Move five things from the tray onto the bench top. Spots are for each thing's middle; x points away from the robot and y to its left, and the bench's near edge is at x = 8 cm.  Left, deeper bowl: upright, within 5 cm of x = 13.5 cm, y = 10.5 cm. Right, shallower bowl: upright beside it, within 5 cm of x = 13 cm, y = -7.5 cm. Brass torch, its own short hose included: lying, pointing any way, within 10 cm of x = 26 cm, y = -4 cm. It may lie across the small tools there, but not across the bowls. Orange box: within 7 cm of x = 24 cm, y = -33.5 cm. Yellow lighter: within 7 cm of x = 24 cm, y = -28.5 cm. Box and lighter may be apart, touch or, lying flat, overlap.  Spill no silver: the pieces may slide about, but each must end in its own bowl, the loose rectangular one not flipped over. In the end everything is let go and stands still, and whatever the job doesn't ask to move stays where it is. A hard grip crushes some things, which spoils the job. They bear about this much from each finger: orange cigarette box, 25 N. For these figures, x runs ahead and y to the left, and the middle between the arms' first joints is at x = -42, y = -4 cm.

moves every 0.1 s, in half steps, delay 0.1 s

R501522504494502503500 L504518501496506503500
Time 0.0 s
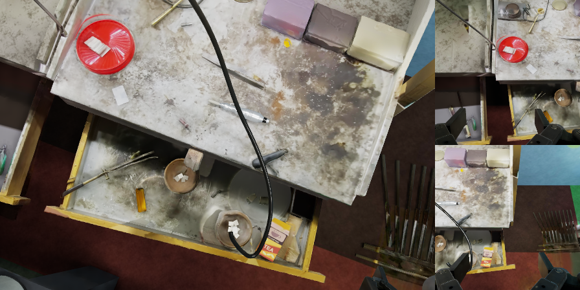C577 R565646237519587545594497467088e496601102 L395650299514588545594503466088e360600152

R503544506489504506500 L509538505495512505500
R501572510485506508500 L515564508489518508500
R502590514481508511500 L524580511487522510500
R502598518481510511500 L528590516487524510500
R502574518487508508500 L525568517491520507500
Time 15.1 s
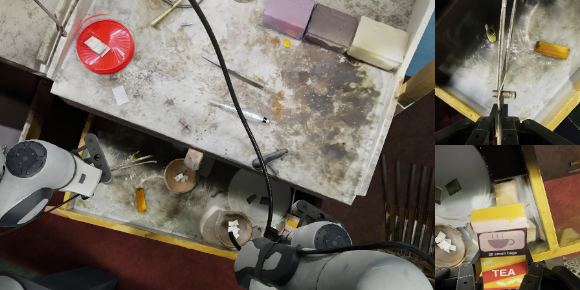C577 R544770244494600495586503449054e540598215 L415768288502600504542503409008e406598262

R534396501502496502500 L526396517503532506492
R538370513 L536360527505534507492
R539354521504496501500 L543338534507534507492
R538356541504494501500 L557336545506536503492
R534364558504494501500 L566346554504538499492
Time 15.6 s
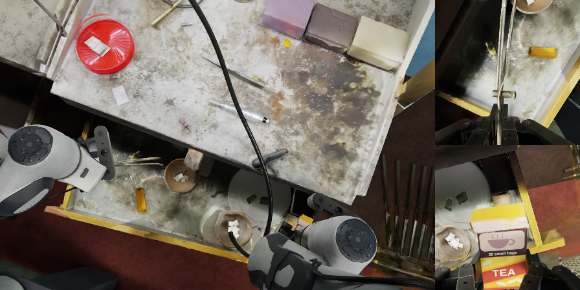C577 R550753248495600497586503450054e537587202 L421751293499600505522505403008e399586249

R527396567502494500500 L565382560501534496492
R523424578 L566416566499530494492
R520448584 L571444573499526492492
R513472569 L561472560497518492492
R516486574496498501500 L568484565495516493492
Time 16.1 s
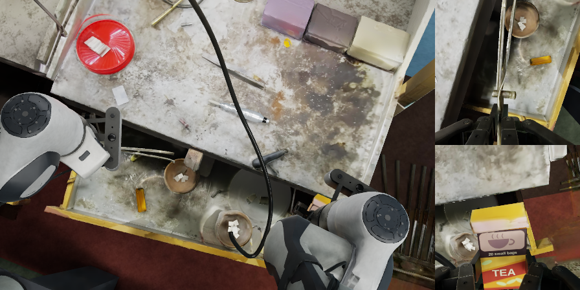C577 R554734259496600499588503452054e532579188 L431730301501600507500507400008e390576232

R519492582494498501500 L575492573495516491492
R523496594494498501500 L586496583495516491492
R520506584494498501500 L579504574495512491492
R524514588494498501500 L583516577493510491492
R527522591492498501500 L588522579493510491492
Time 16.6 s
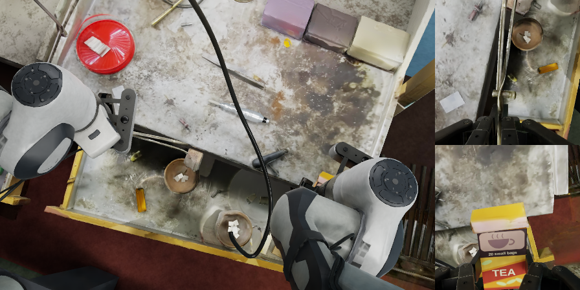C577 R556728270497600499588502452054e532580190 L440724310504600506489507401008e391577234

R530522599492498501500 L595524586491510491492
R528524587492498501500 L585526575493506491492
R530524589492498501500 L588528579493506491492
R535526590490500503500 L592530580492506489492
R540524598490500503500 L597530586490508489492
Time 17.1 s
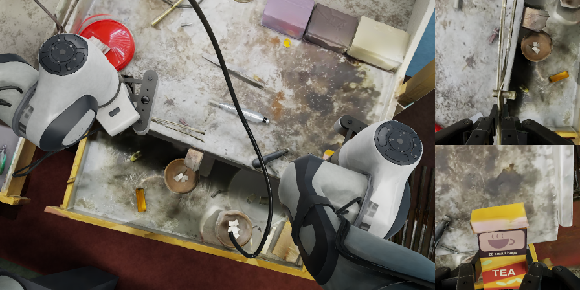C577 R560728283498600497588500453054e534584198 L450724320507600504482506402008e395581243

R534524584492500503500 L587530575490504489492
R538528586492498503500 L589532577490504489492
R540530587490498503500 L593534578490506489492
R547528592490498503500 L600534583490506489492
R541528581492498503500 L589532573490504489492
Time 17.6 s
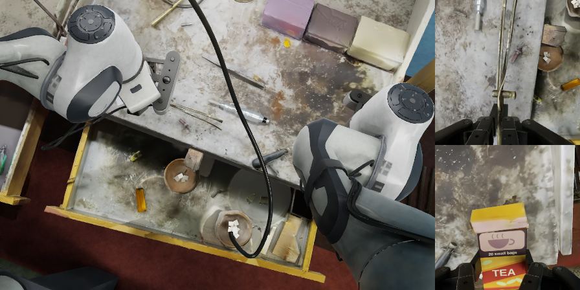C577 R565728295497600494588499453054e537590207 L461724330509600502476504403008e399587252

R543532581493498505500 L591536576490504489492
R545536579491498505500 L593538578490506489492
R547536580491498507500 L598540579490506487492
R547546578493498507500 L597550577490506487492
R544554569493498507500 L591558572490504489492
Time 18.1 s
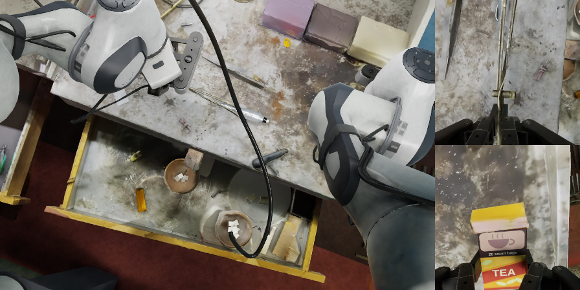C577 R572728306497599490588498452054e540599215 L472725340511599499471502404008e403595260

R536560558495496509500 L581562564490502489492
R526554545495496509500 L565556550493500491492
R519554534497494506500 L552558537495500491492
R511550523497494506500 L538556527495498493492
R506548517497494506500 L529556522495498493492
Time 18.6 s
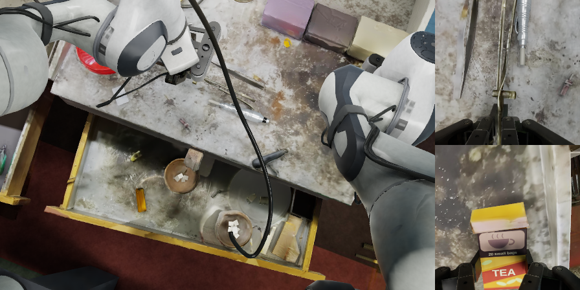C577 R577733313496599488587497451054e543607221 L481730347513599496468500405008e407604268

R506546513499494506500 L527552521495498493492
R506544513499494506500 L527552522497496492492
R506540513499494506500 L527544522497496492492
R506540515499494506500 L527546522497496492492
R506542517501494506500 L527546522499496492492
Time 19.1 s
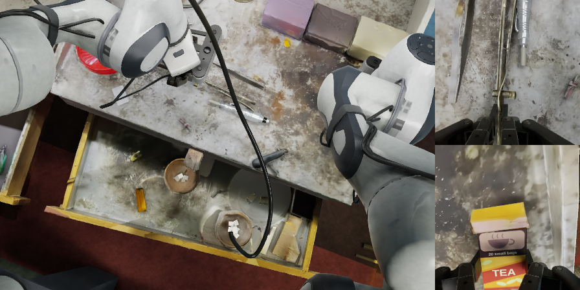C577 R577736313496599487587497451054e544609223 L481734347513599495467499405008e408606270

R506544517501494506500 L525548523499496492492
R506540517501494506500 L525546521499496492492
R506538517501494506500 L525544521499496492492
R506534517501494506500 L525542521499496494492
R506532517501494506500 L525540521499496494492
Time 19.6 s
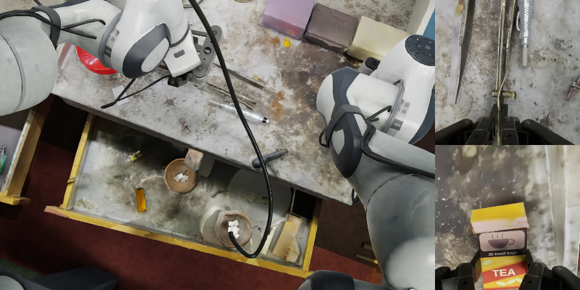C577 R576738313496599487587497451054e544610223 L481735347513599494468499405008e408607270

R506530517501494506500 L523540521499496494492
R506530517501494506500 L523538519499496494492
R506530515501494506500 L523538519499496494492
R506530515501494506500 L523538519499496494492
R506532515501494506500 L523538519499496494492
R506532515501494506500 L523538519499496494492
R506532515501494506500 L521536519499496494492
R506532515501494506500 L518532514497496494492
R506530515501494506500 L513524506
